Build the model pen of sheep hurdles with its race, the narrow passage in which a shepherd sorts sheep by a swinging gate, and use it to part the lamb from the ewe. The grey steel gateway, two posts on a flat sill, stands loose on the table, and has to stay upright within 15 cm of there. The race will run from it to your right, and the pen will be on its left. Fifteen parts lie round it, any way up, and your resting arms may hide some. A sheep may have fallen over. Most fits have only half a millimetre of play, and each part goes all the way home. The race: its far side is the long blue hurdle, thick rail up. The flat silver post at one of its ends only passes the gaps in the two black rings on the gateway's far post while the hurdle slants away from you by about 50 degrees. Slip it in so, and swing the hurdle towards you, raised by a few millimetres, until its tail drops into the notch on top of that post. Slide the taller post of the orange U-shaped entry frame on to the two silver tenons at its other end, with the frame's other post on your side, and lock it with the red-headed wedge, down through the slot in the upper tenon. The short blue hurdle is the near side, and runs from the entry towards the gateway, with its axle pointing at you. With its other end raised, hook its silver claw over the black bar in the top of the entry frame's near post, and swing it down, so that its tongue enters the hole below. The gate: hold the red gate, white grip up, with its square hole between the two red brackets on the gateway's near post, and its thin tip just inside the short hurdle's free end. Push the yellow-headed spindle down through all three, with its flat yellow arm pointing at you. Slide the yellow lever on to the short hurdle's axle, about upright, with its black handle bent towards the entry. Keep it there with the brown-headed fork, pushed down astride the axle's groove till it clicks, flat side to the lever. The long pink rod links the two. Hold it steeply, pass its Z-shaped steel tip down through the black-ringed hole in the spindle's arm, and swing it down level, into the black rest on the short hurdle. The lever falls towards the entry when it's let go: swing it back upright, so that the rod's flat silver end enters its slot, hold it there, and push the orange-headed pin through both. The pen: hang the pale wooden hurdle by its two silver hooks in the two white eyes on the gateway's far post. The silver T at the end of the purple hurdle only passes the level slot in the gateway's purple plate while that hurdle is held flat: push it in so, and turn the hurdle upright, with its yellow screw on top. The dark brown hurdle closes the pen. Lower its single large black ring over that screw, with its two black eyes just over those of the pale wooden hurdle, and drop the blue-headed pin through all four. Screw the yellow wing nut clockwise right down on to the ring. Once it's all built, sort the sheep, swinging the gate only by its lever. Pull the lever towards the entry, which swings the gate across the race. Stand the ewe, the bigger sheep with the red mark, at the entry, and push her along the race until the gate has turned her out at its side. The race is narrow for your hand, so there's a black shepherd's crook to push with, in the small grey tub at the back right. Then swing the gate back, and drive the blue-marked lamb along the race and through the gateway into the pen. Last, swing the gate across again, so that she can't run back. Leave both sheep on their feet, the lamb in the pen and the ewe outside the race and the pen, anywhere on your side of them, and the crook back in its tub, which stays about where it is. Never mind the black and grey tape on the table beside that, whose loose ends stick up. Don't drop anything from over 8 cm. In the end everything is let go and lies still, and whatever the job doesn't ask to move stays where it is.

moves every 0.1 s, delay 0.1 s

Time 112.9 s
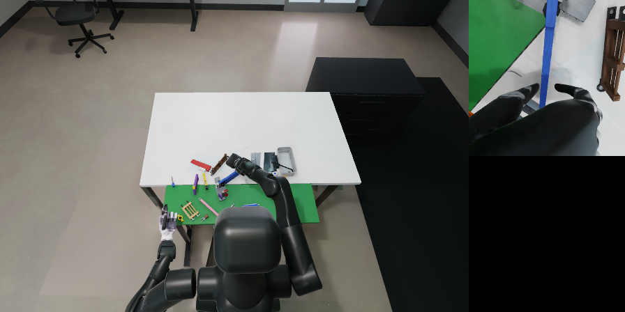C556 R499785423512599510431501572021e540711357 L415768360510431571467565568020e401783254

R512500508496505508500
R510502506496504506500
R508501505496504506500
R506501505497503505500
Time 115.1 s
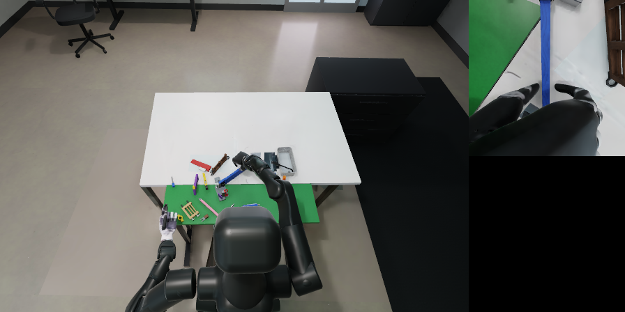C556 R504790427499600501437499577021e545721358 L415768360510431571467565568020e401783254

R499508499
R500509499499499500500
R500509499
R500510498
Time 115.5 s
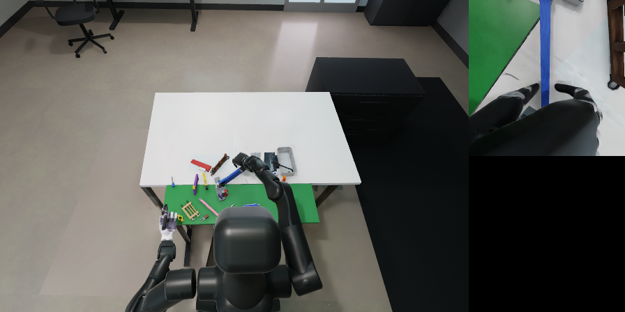C556 R504793427499600501436498577021e544724358 L415768360510431571467565568020e401783254

R500510498
R500508499
R499505499499500500476
R499503499499500500476
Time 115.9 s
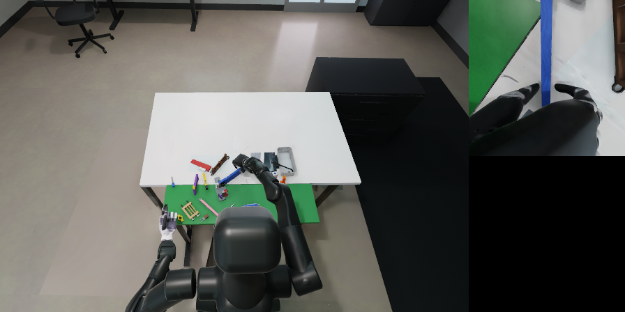C556 R504795427499600501436499577021e544727358 L415768360510431571467565568020e401783254

R499501499500500500494
R499501499500500500494
R500501499499500500494
hold
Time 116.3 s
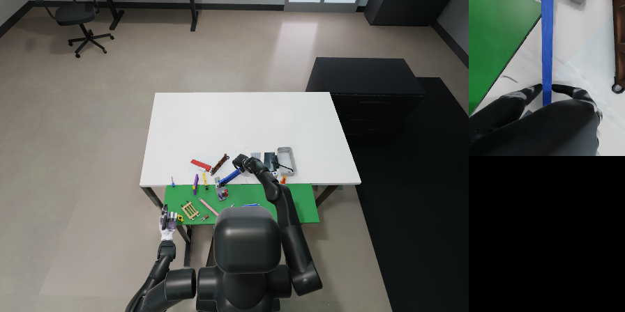C556 R504796427499600501436499577012e543728357 L415768360510431571467565568020e401783254

hold
hold
hold
R501497499500503500494
R502494498500505500494
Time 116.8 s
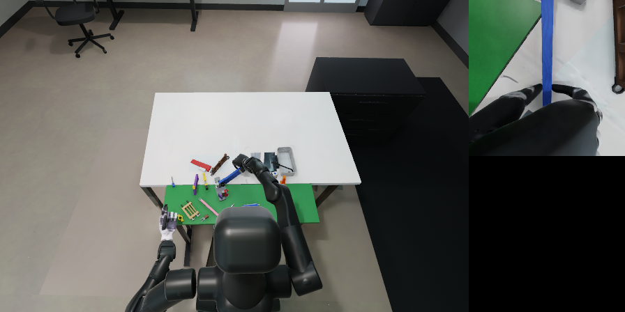C556 R504796427499600501436499577012e543727357 L415768360510431571467565568020e401783254

R502493497500505500494
R502492496500504500494
R503493494500506500494
R504495492500509501494
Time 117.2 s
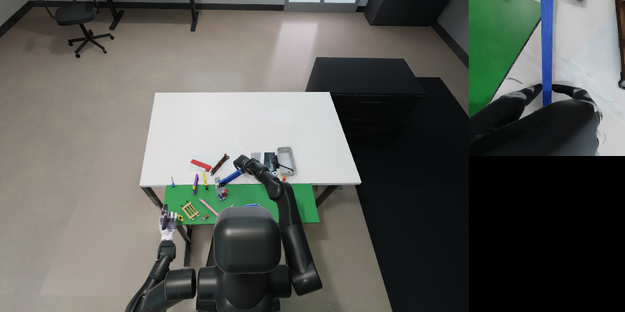C556 R505796425500600500442500582012e545723358 L415768360510431571467565568020e401783254

R504495490500510501494
R504495489500510500494
R503495489500510500494
R502495490500510500494
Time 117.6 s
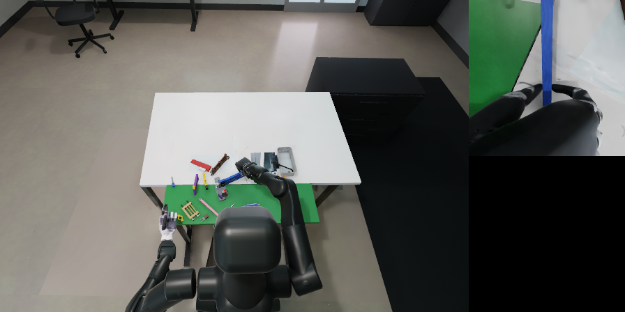C556 R508795422500600500455500589012e548717358 L415768360510431571467565568020e401783254

R500496493500506501494
R499496494500505501494
R500497494500506500494e490487498
R499497493500506500494e486485497
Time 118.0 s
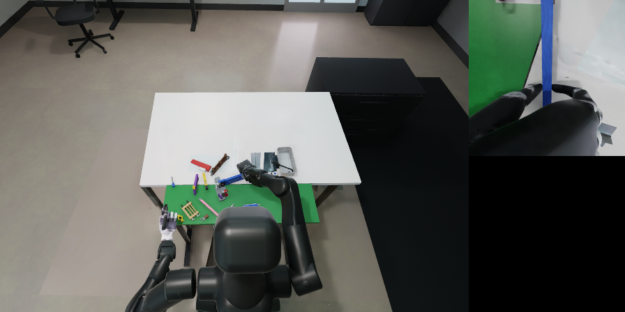C556 R509796419499600500465500594012e548714358 L415768360510431571467565568020e401783254

R499496497501502499494
R497497500501498498494
R497499502501495497494
R497502502501496499494
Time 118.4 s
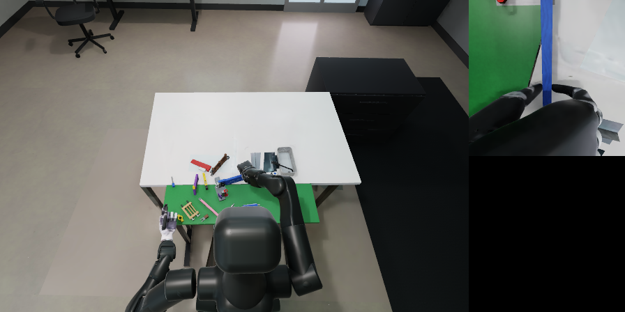C556 R509795418500600501468500595012e545712358 L415768360510431571467565568020e401783254

R497503501e492501499
R497502501e492499499
R498500501
R498499500
